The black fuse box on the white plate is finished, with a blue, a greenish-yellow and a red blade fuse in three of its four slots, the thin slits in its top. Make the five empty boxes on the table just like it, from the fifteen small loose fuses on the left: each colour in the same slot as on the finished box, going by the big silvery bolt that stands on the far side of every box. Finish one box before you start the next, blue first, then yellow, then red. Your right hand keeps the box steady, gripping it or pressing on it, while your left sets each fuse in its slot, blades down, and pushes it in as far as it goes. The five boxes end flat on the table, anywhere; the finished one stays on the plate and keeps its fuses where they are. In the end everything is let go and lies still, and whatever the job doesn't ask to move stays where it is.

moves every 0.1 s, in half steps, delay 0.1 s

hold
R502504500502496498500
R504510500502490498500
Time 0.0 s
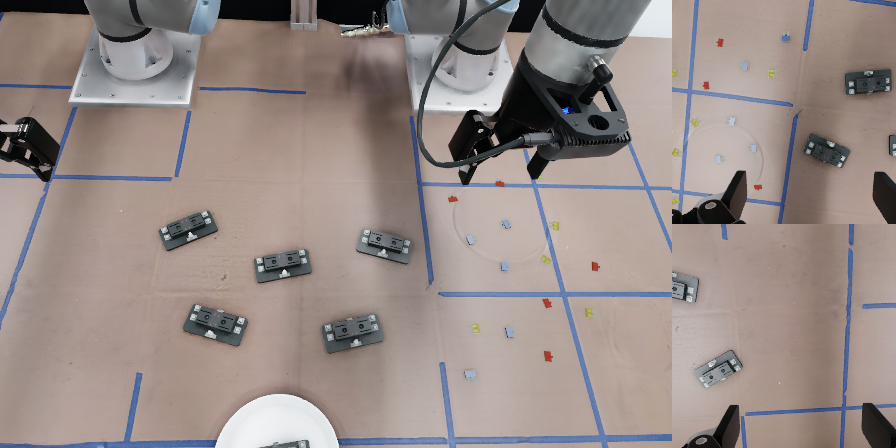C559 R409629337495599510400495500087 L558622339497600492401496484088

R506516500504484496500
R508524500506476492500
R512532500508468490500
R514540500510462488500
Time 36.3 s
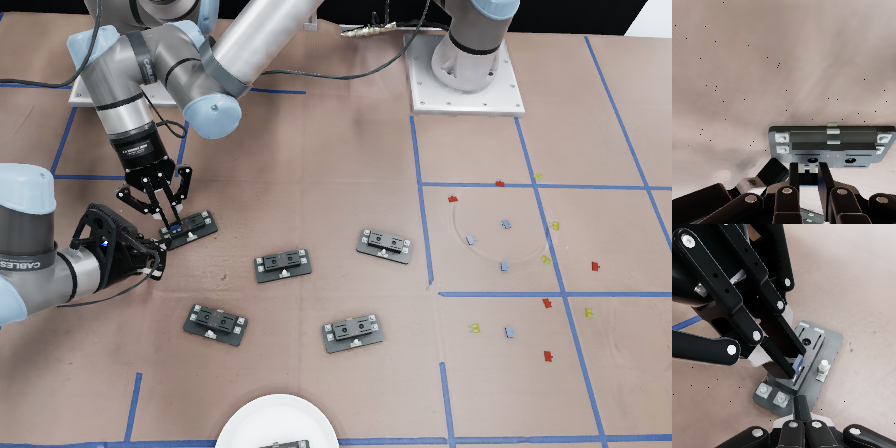C559 R437697351540568561584500445000 L439692358529581448588499548017

L500478494
L498480494
L498484496
L498486496
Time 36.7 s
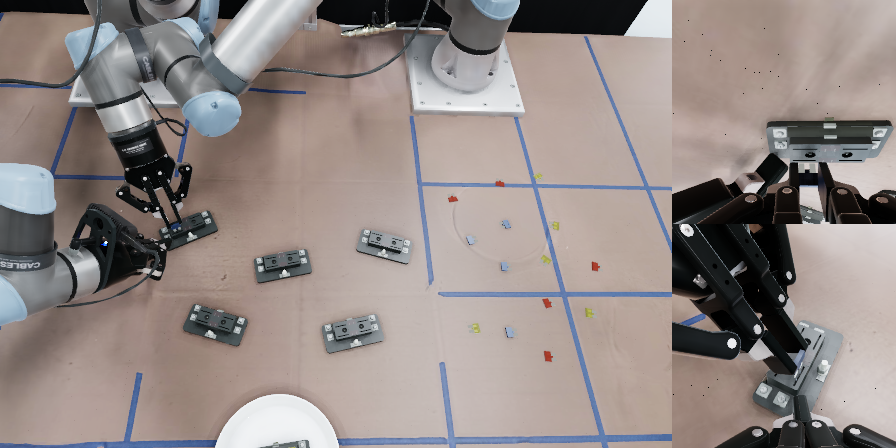C559 R437697351540568561583500445000 L440690358529581448588499547017

L498486496
L498488496
L498488496
L498492498
L500494498
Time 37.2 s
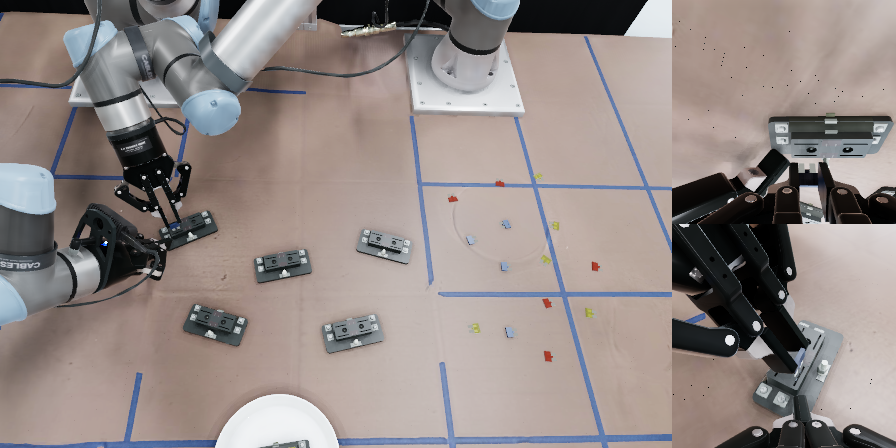C559 R437697351540568561583500445000 L439689358528581448588499548017

L500496498
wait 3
L500500500
hold
L500504502
L500508502
L500510502
L500512502
L502514502
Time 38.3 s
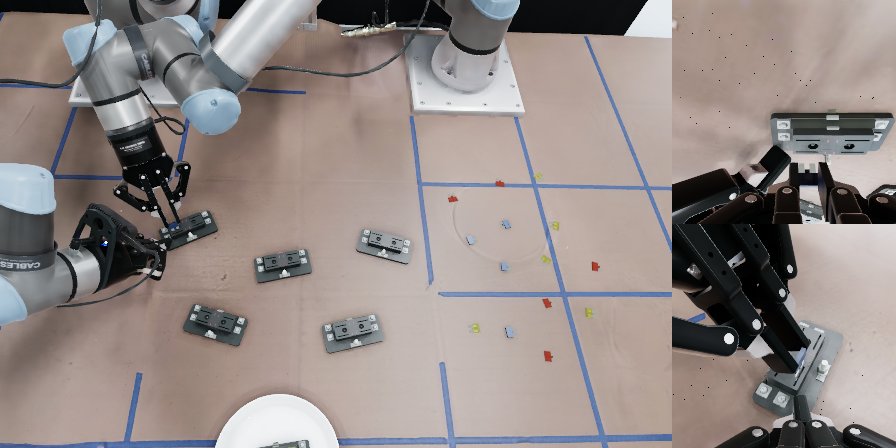C559 R437697351540568561583500445000 L439689357528581448588500548017

L502516502
L502516502
L502516502
L502514502
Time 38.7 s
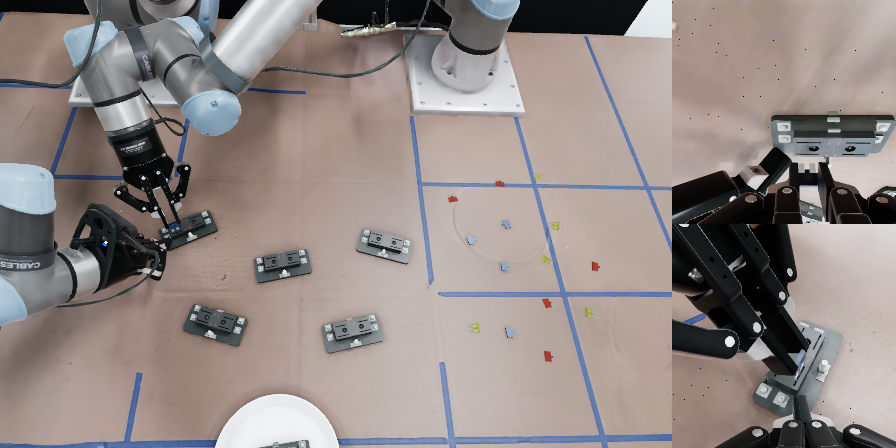C559 R437697351540568561583500445000 L439690357528581448588500548017

L502514502
L502514502
L502512502
L502512502
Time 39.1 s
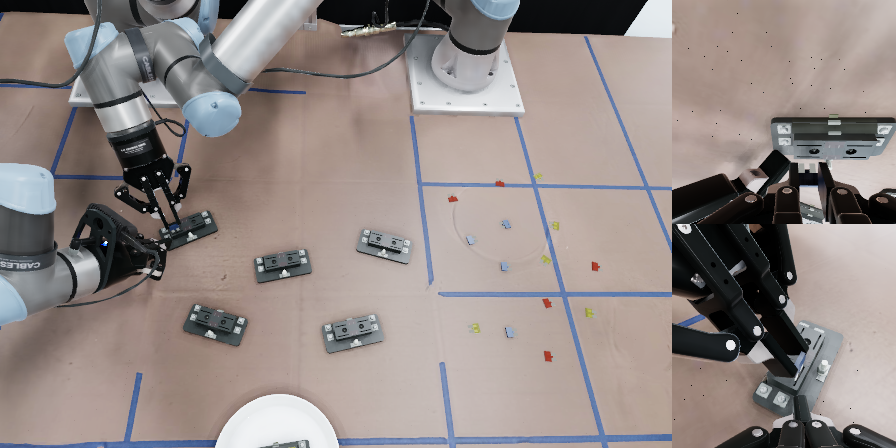C559 R437697351540568561583500445000 L439690357528581448588500548017

L502512502
L502510502
L502508502
L500506502
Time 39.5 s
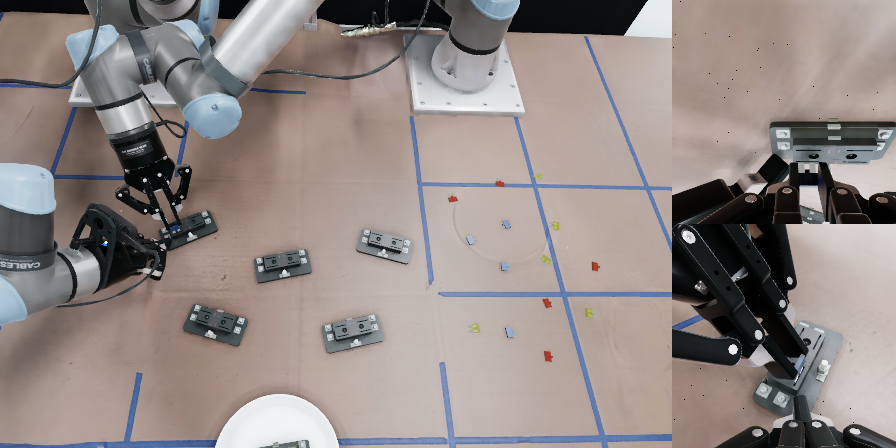C559 R437697351540568561583500445000 L439691358528581448588500548017

hold
hold
L500502502
hold
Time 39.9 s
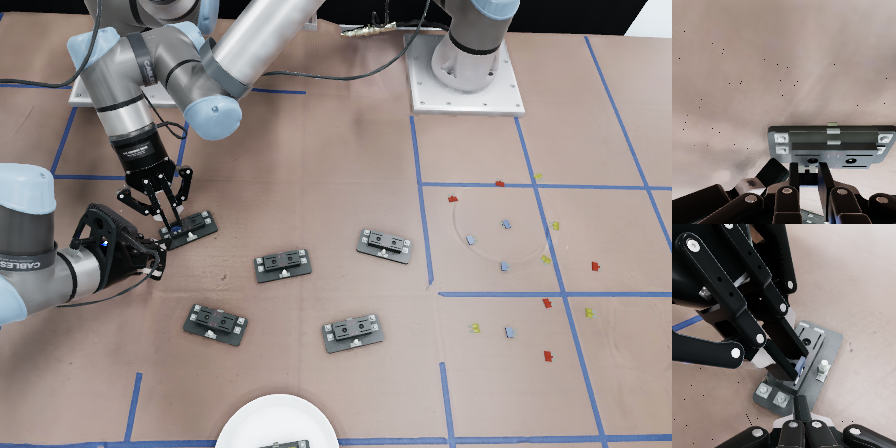C559 R437697351540568561583500445000 L440692358528581448588500548017

L500500500
L500502498
hold
L500502498
hold
L500500498
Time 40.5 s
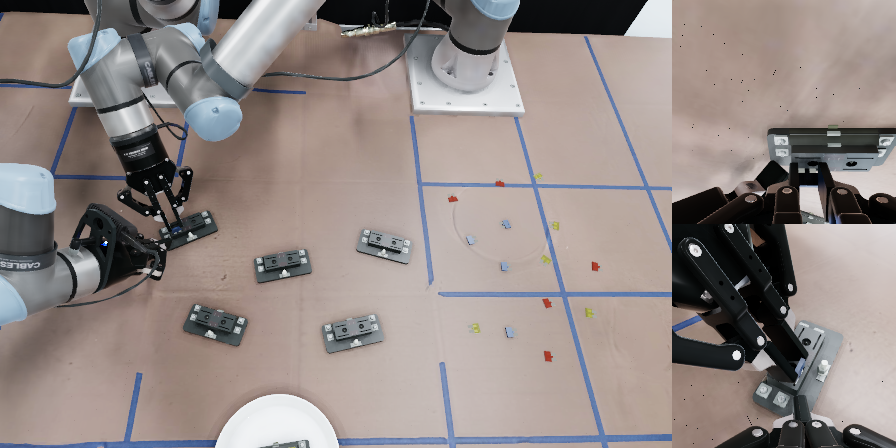C559 R437697351540568561583500445000 L440693358528581448588500548017

hold
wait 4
L500498500500500500514
L500498500500500500508
L500486500510500506508
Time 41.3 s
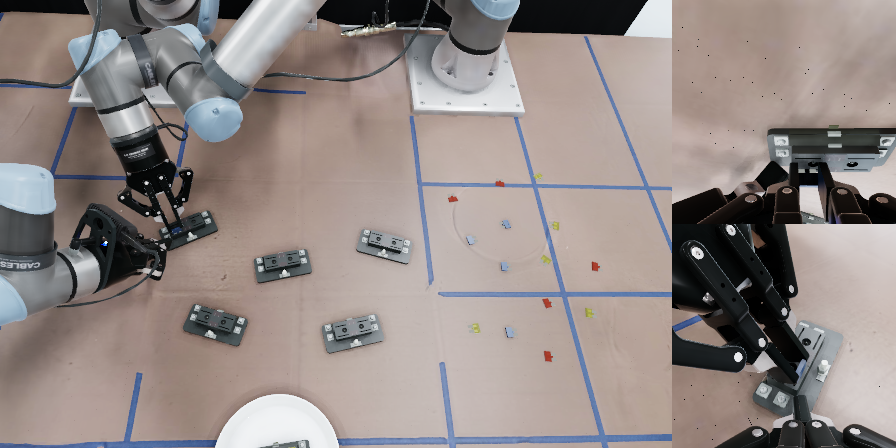C559 R437697351540568561583500445000 L440693357528581448588500548017

L500476498520500512508
L500470496526500514508
L500470496532500518492
L502478494536500520495
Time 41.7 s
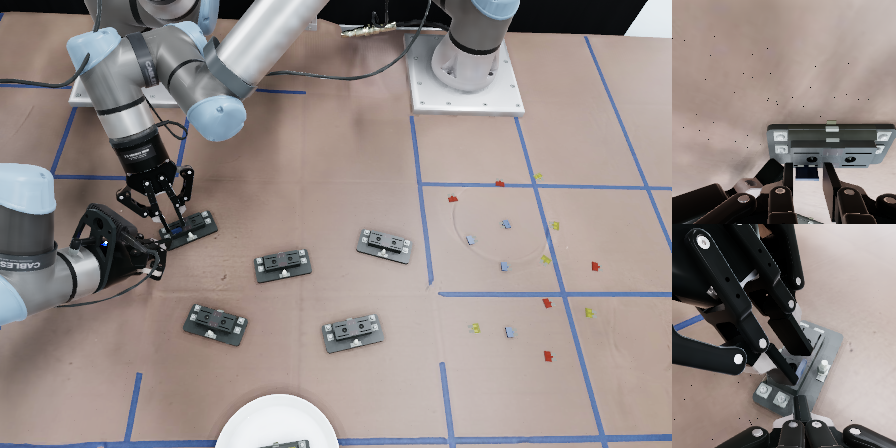C559 R437697351540568561583500445000 L440691357525586455588499548024

L502484496534500518495
L502490496532500518483
L500494496530500518485
L500496496530498518488
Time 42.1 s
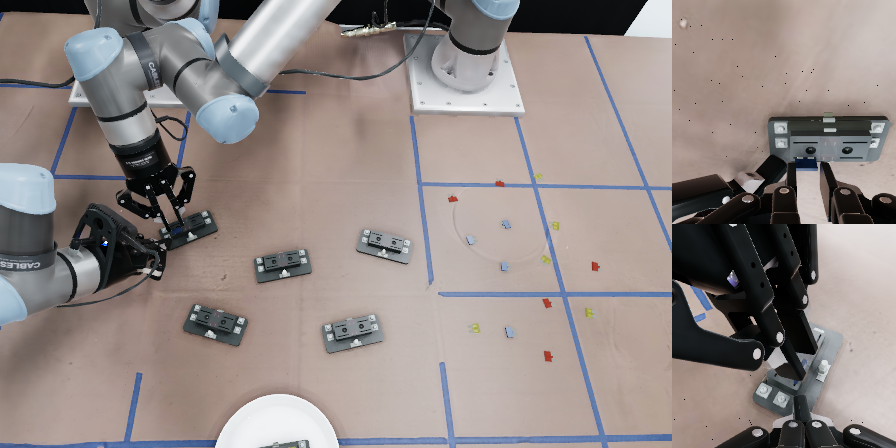C559 R437697351540568561583500445000 L440690357518593468588499548020

L500498496526498516488
L500500496520500512494
L500500496512500508500
L498502498506500504500
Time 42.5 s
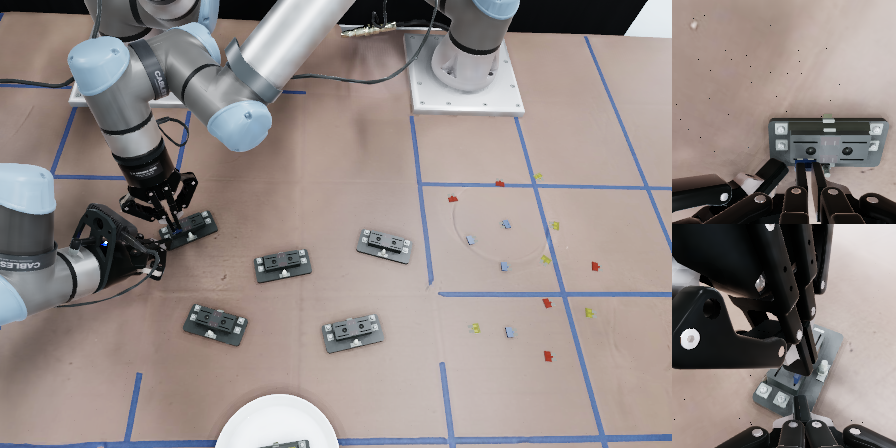C559 R437697351540568561583500445000 L441691356513597478588499548007

hold
hold
L498502500
L500504500
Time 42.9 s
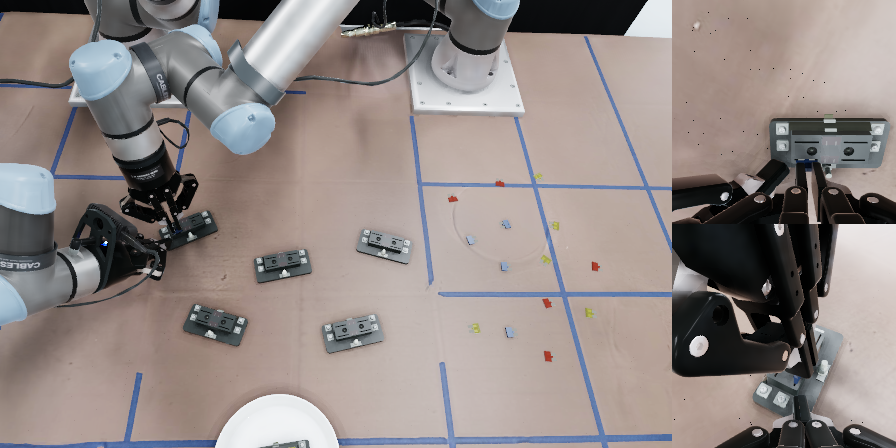C559 R437697351540568561583500445000 L440691356512597479588500548007

L500506500
L500506500
L500506500
L500506500
L500506500
L500504500
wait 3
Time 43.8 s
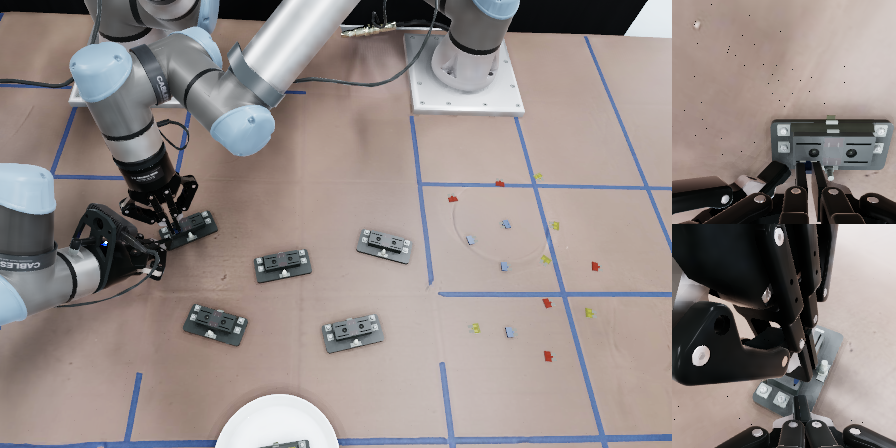C559 R437697351540568561583500445000 L440691356512597479588500548007

L502488502500500500525
L502476502500500500525
L502468502500500500525
L502464502508498502525
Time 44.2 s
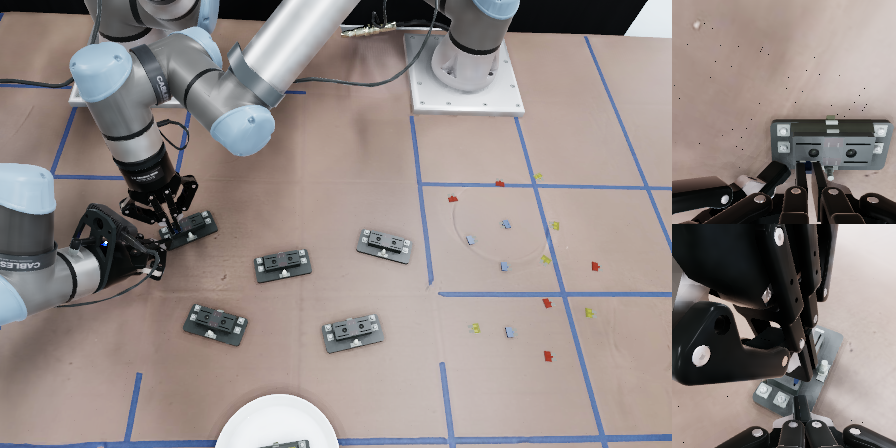C559 R437697351540568561583500445000 L440691356512597479588499548015

L502464500514496506517
L502466498524488510500
L504468498530482514500
L506470498534472518500
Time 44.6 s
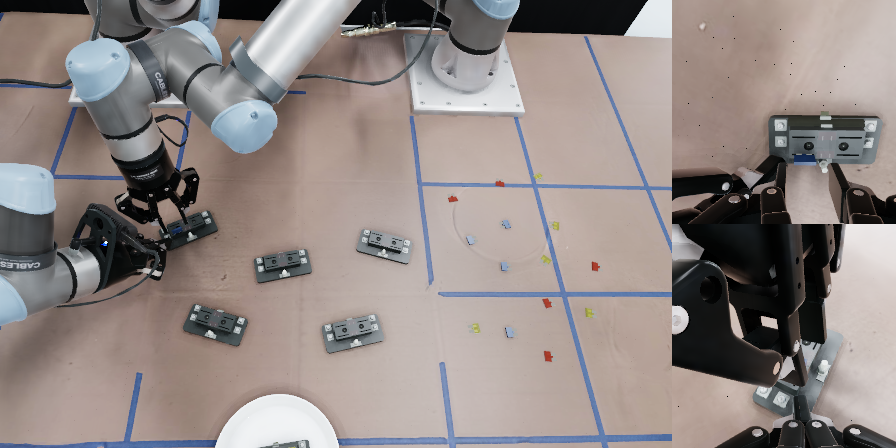C559 R437697351540568561583500445000 L441688356510598486586498550033

L508470498536464522500
L506474498528470518500
L504478498520478512500
L502482498510486508500
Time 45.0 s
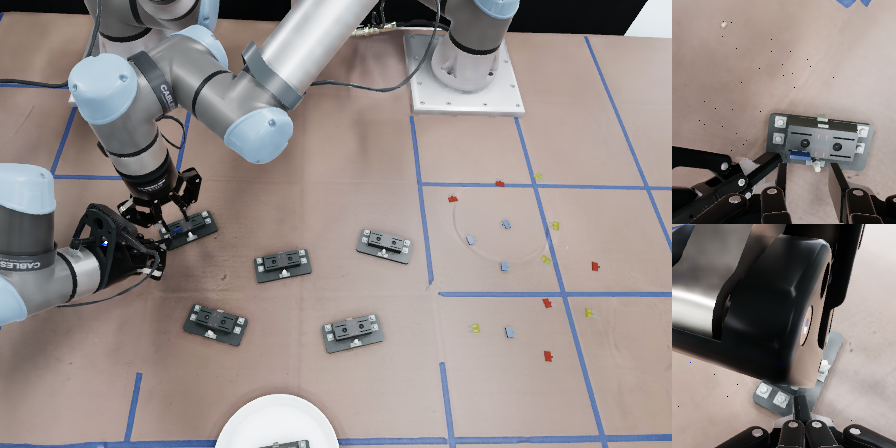C559 R437697351540568561583500445000 L442686356503600501579497561032

L500486500506494504500
L500488500
L500490500
L500490498
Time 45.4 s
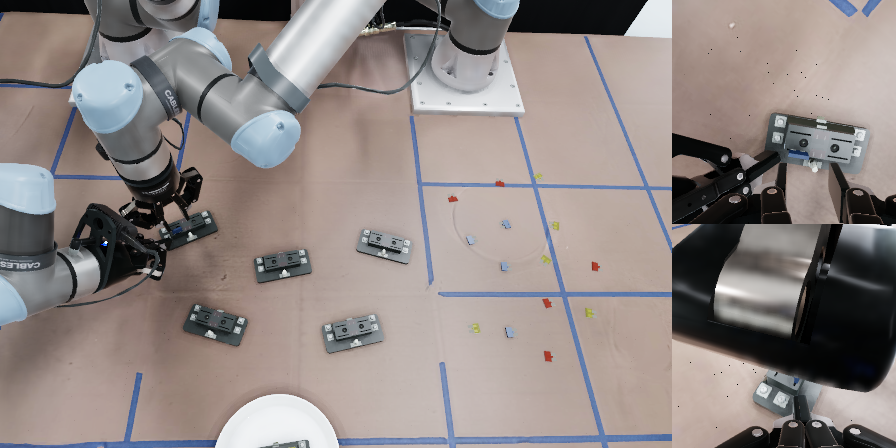C559 R437697351540568561583500445000 L442685356502600503578496563032

L498490498
L498490498
L498490498
L498490498
L500490500
L500492500
L500492500
L500494500
L500494500
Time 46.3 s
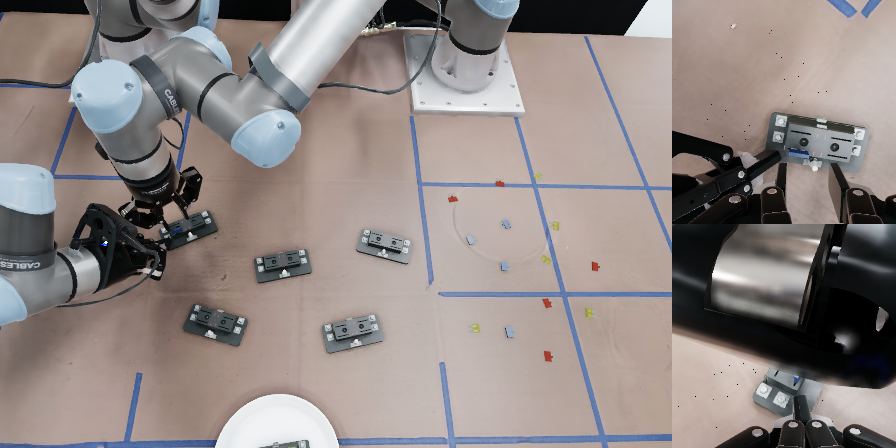C559 R437697351540568561583500445000 L442684356502600503578497563032

L500494500
L500494500
L500496500
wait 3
L510500492500498500500
L540502470504490502500
L585506439510482506500
L641508405516470512500
L697510378522458518500
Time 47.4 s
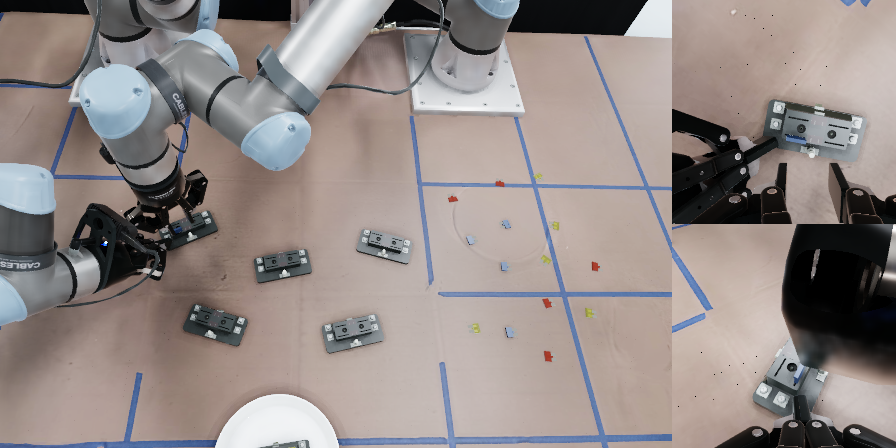C559 R437697351540568561583500445000 L448684352500600506575496566032

L747508360528448526500
L705506390522456522500
L733504390522452526500
L755500396522446530500
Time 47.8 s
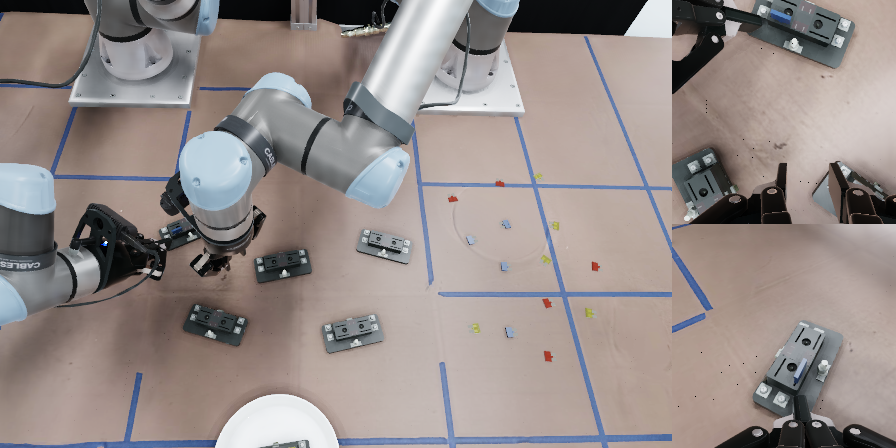C559 R437697351540568561583500445000 L474685337489598515561495579032

L707500420516456526500
L735496424516448530500
L751492432514444534500
L700492450512456528500
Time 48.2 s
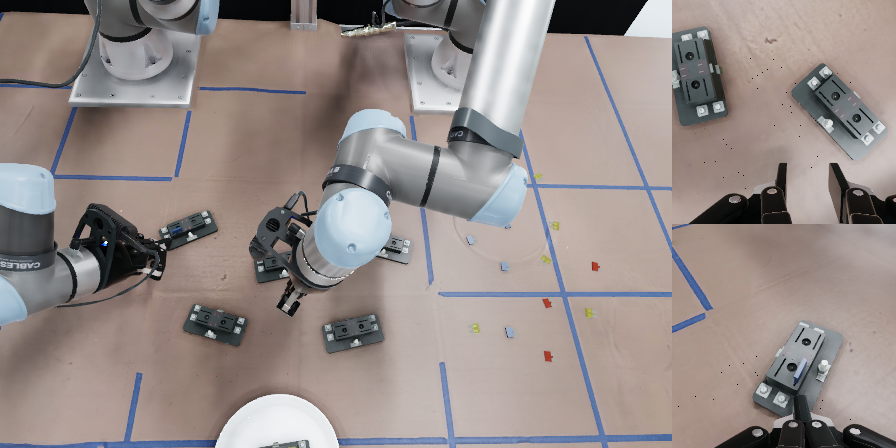C559 R437697351540568561583500445000 L502685326474595518544495590032

L714488456510452530500
L712486466508452532500
L710486474506450532500
L690486482504454528500
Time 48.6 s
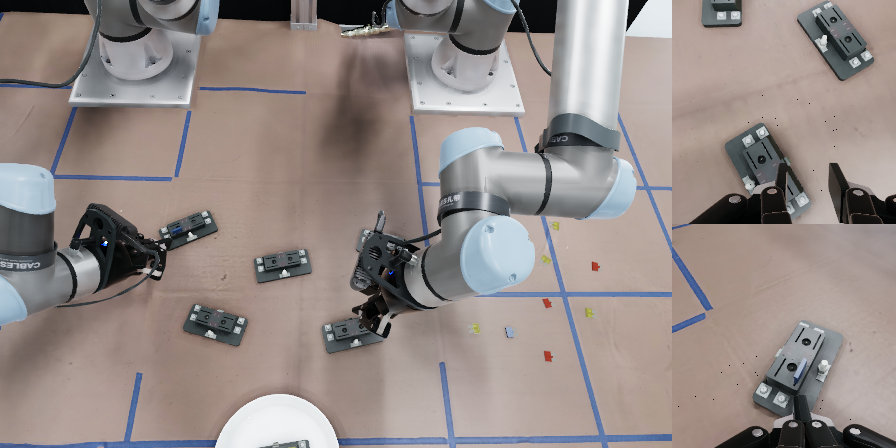C559 R437697351540568561583500445000 L528683321458590515526496597032

L648488487502464522500
L598492493500476514500
L558496497500486508500
L530498498500492504500
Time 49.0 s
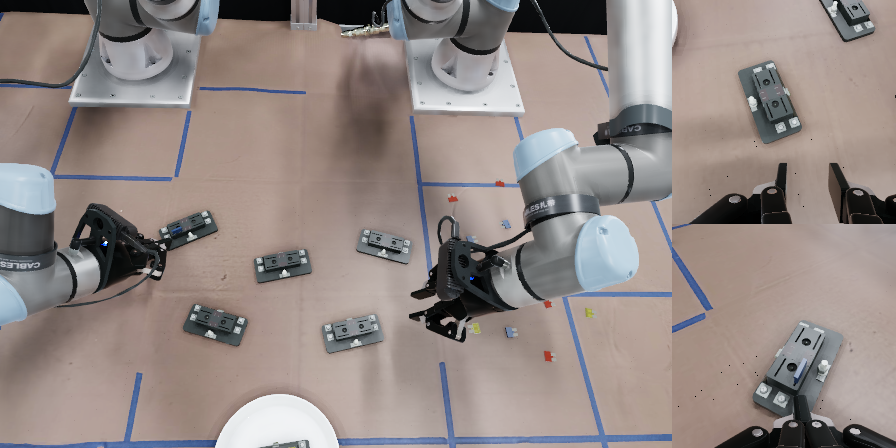C559 R437697351540568561583500445000 L545682319449586509512497599032

L514500500
L506500500
hold
hold
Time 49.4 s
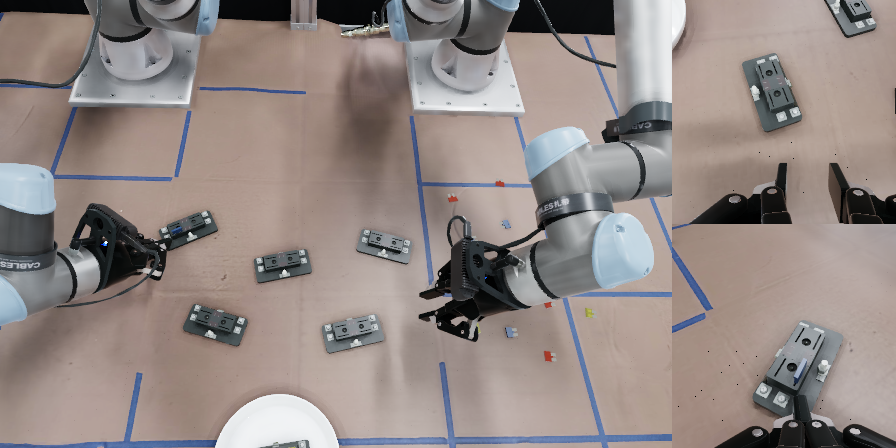C559 R437697351540568561583500445000 L546682319448585508510497599032

hold
L510510500502498508500
L538528498504492524500
L574550497504482546500
L614568495501470568500
L644572489495458580500
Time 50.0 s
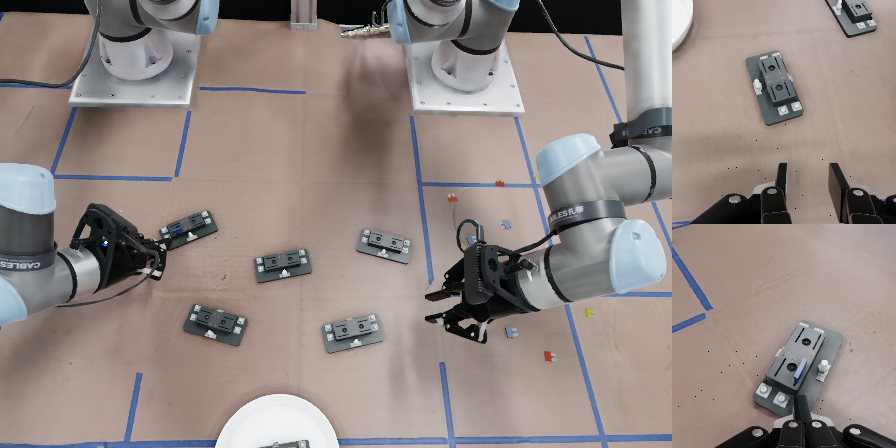C559 R437697351540568561583500445000 L552685319438578507506497600032

L656564485489452580500
L636548485489454566500
L600532489490466546500
L562520493494478528500
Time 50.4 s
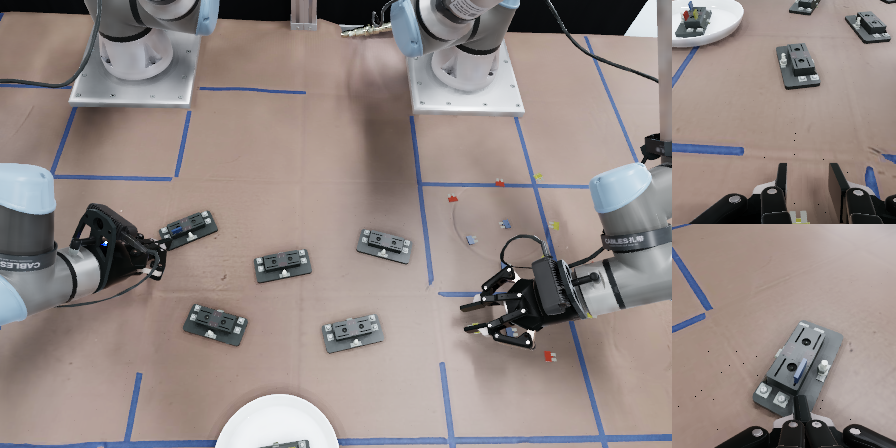C559 R437697351540568561583500445000 L569692317417556491488499599032

L534512498496488516500
L516508500498494508500
L506506502
L502506502
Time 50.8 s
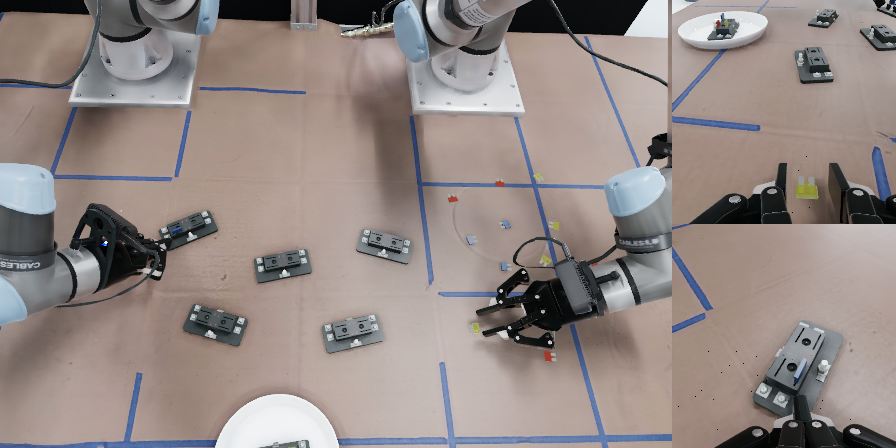C559 R437697351540568561583500445000 L573693317415550485483500599032

L500504502
L500504500
L500504500
L498504500
L498504500
L500504500
L500504500
L500504500
L498504500
L498506500502502500494
L498510500502504500494
L498510500502504500494
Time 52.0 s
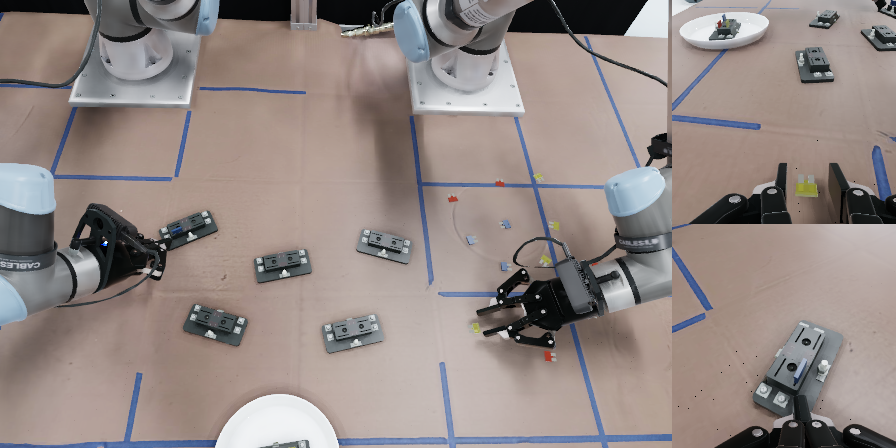C559 R437697351540568561583500445000 L573693317415550485483500599032

L498512500
L498512500
L498512500500504500500
L498510500
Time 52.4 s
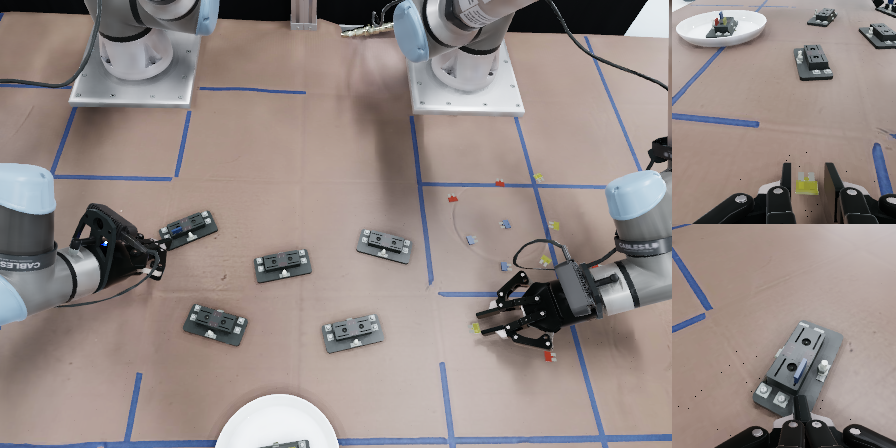C559 R437697351540568561583500445000 L573694317414550487485500599026

L500510500
L500510500
L500510500
L498510500
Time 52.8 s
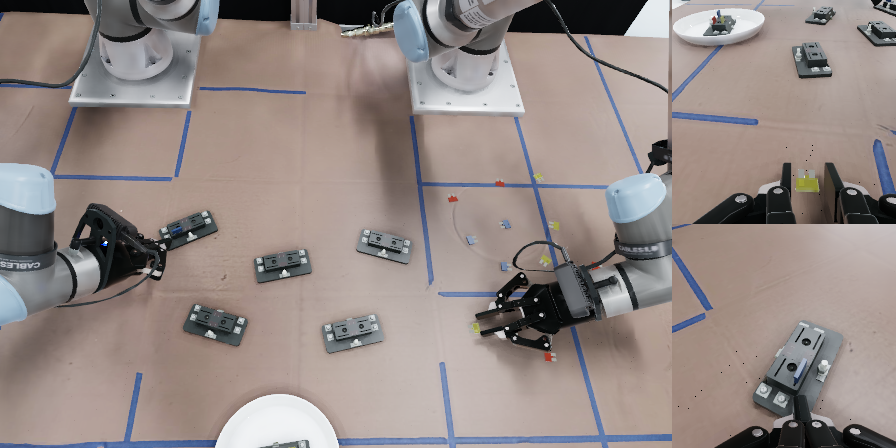C559 R437697351540568561583500445000 L573695317414550488486500599026

L498510500
L498510500
L500510500
L500508500
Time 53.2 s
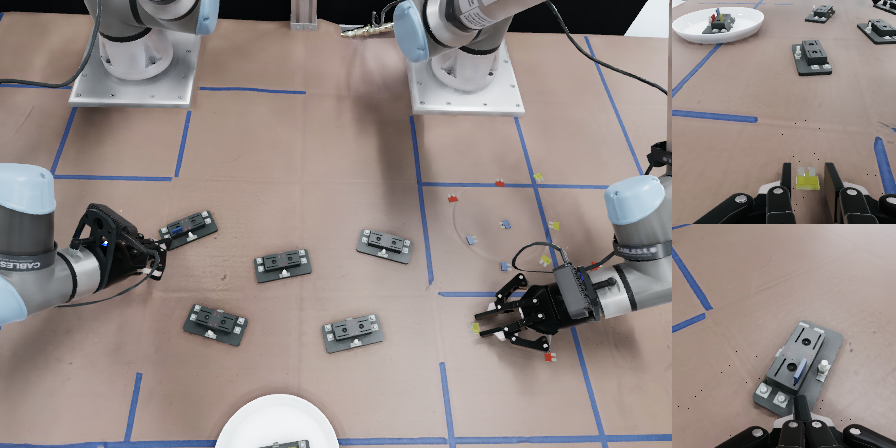C559 R437697351540568561583500445000 L573696317414550488486500599026

L500508500
L500506500
L500504500
hold
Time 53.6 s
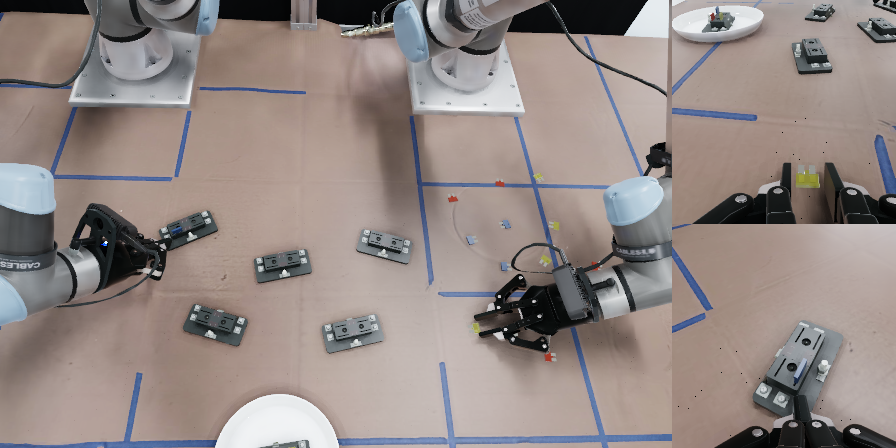C559 R437697351540568561583500445000 L573697317414550488486500599026

hold
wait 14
L500500500500500500474
L500500500500500500474
L500500500500500500474
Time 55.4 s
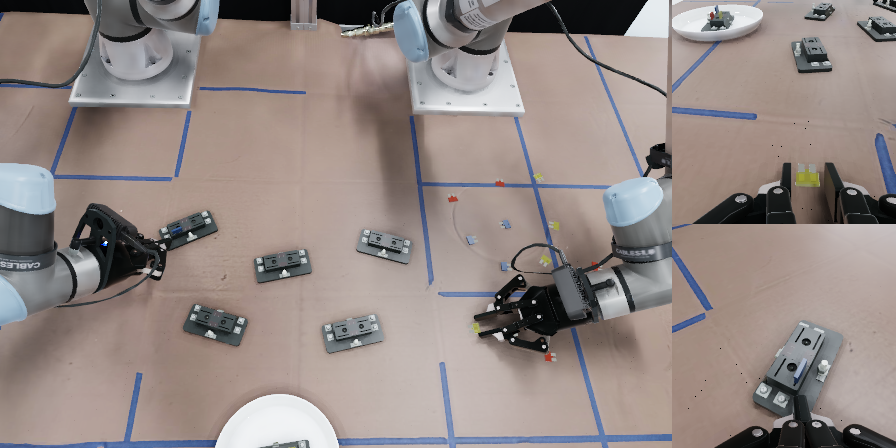C559 R437697351540568561583500445000 L573697317414550488486500599026

hold
L500500500500500500481
L500500500500500500484
L500500500500500500484
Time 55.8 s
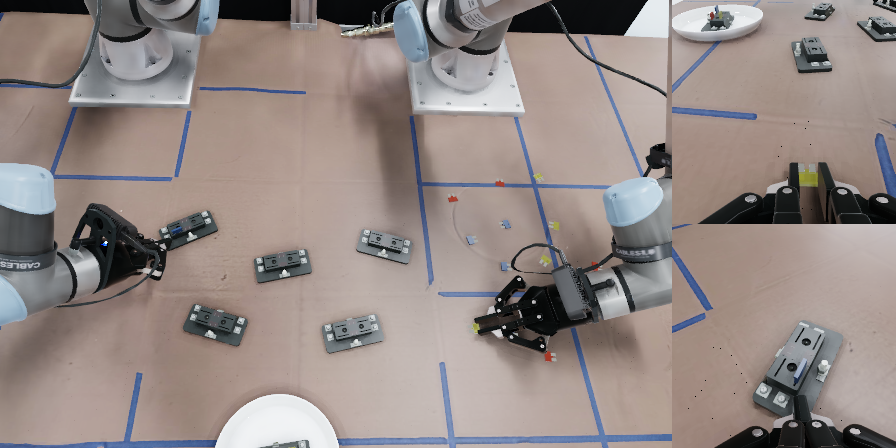C559 R437697351540568561583500445000 L573697317414550488486500599016

L500500500500500500484
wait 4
L500488500
L500476500
L500476500
L498470500502512490490
L498470502506526482490
L498470504508538472490
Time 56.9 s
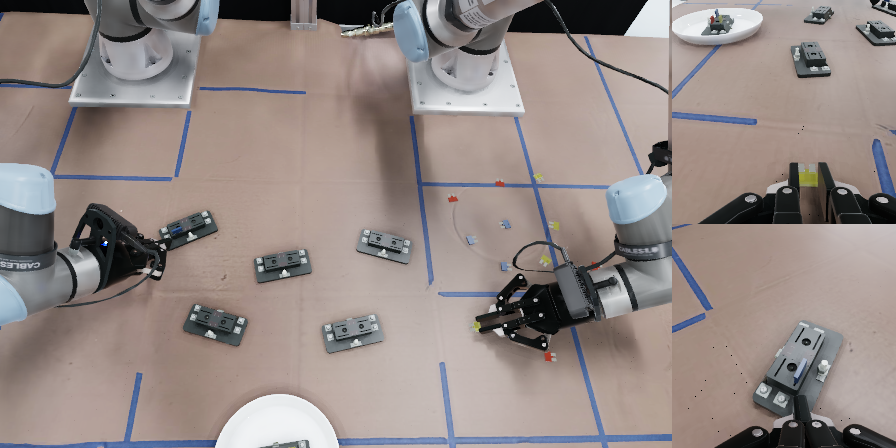C559 R437697351540568561583500445000 L573695317415551490488499599016

L496470506508546466490
L496468506508548464490
L494468506506550462490
L494466506504550460490
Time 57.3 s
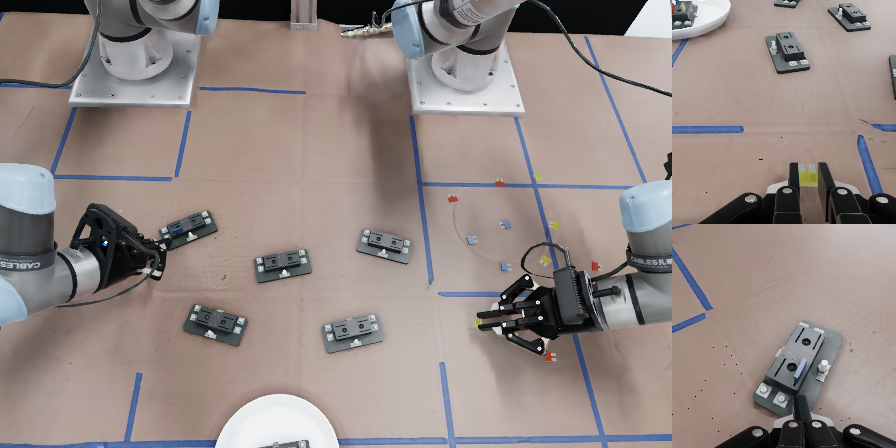C559 R437697351540568561583500445000 L572692318422563508507496600016

L494466508502548458490
L492466508500548458490
L492466508498546458490
L492466506496546458490
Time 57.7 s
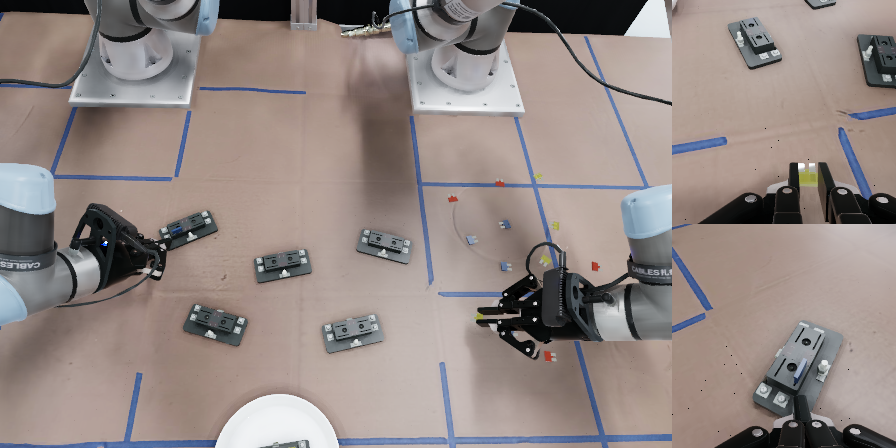C559 R437697351540568561583500445000 L571688319437574523526492596016

L490466506494544458490
L490464506490544456490
L490464506488542456490
L488464504486542458490
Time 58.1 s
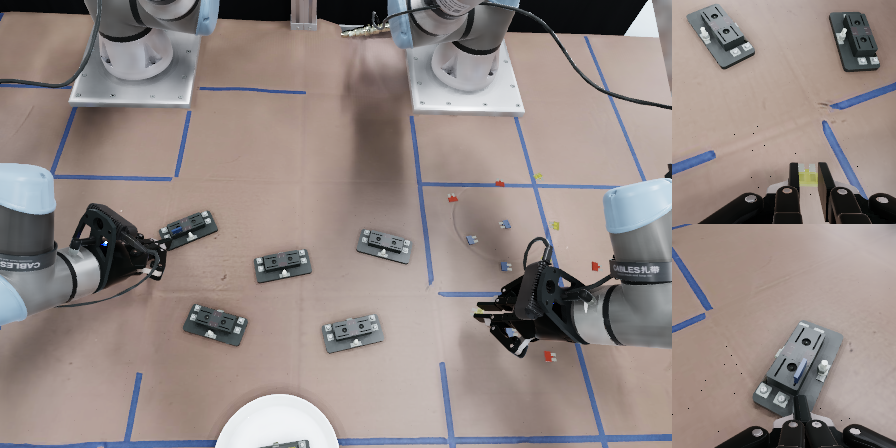C559 R437697351540568561583500445000 L570685320457585531541488590016

L488464504484540458490
L488464504480538460490
L486464504478538460490
L486466506476536462490
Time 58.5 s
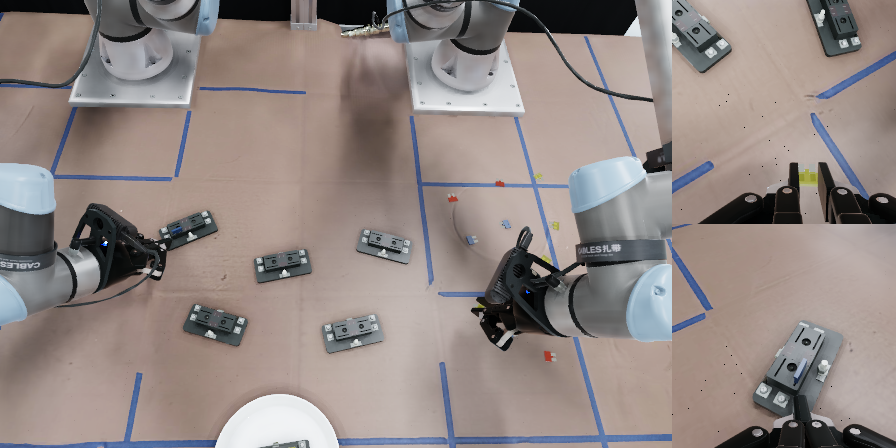C559 R437697351540568561583500445000 L569681320477592530553486583016

L484466506476536462490
L484466506474536464490
L484466506472534464490
L482466506468534466490
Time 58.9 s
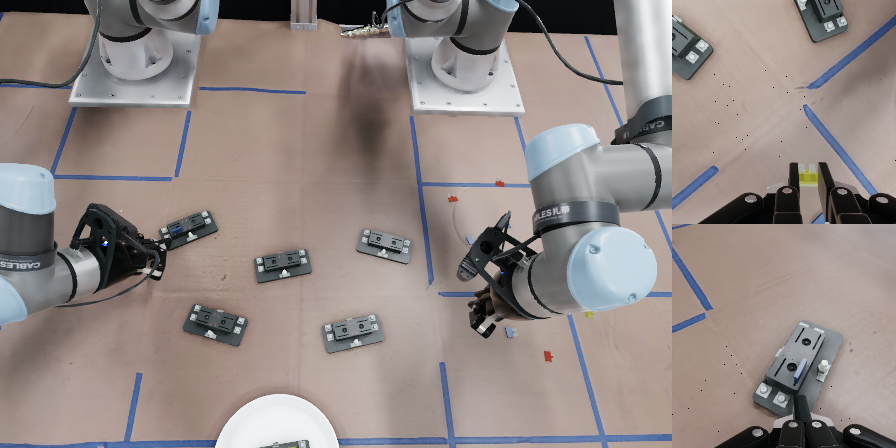C559 R437697351540568561583500445000 L567677321496597523563485576016

L482466506466532468490
L480466506464532470490
L480466506464530472490
L484474506472524478490
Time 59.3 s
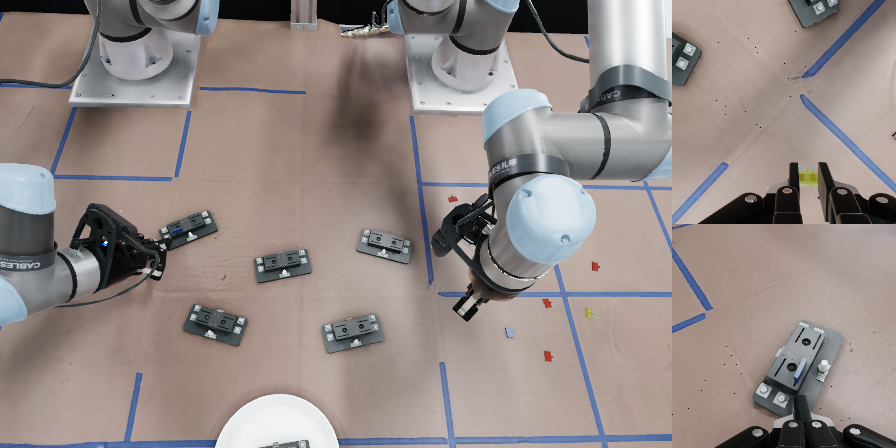C559 R437697351540568561583500445000 L564673321511599509571486569016

L490480504480516486490
L494488504488510492490
L496492502494504496490
L498496502
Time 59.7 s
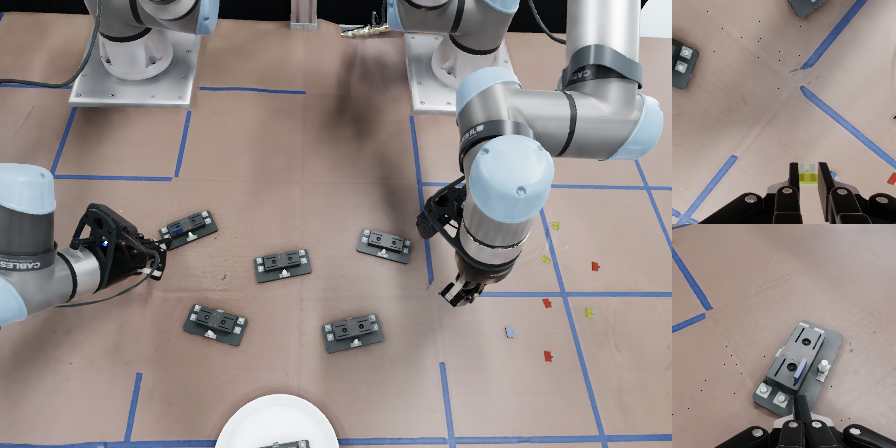C559 R437697351540568561583500445000 L563671322517598500575487565016

hold
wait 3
L490500500
L456504498498504496490
L404512497494506492490
